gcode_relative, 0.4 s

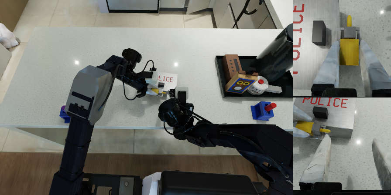R 356 -28 104, 86 0 -52, 1 -100 1, 49. L 405 53 63, -10 -76 -64, -99 14 0, 23. Camera 72 74 691, 43 2 -90, 4 -100 0

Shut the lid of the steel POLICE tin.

T1 G91 G1 X0.0 Y0.0 Z0.0 A0.0 B0.0 C0.0 S49.9
T2 G91 G1 X-0.9 Y-0.8 Z-0.4 A0.0 B0.0 C0.0 S36.4
